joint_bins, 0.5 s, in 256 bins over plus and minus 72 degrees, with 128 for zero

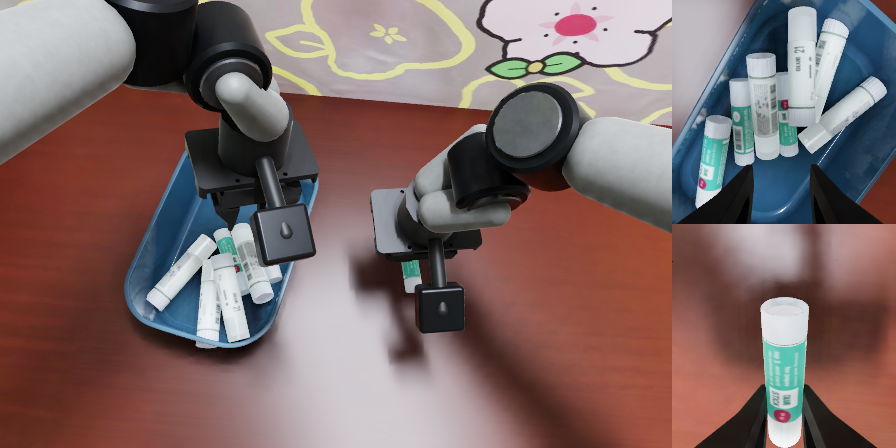R joints -62 33 -78 -77 -53 -40 -46, 447 -129 48, 9 0 -100, 1 100 0, 18. L joints -71 10 -77 -53 -15 -42 -82, 460 45 126, -19 17 -97, -20 96 21, 29. Camera 232 3 601, 41 -9 -91, -10 -99 5

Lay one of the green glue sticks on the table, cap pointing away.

128 128 128 128 128 128 128 30 127 127 126 130 129 127 130 84
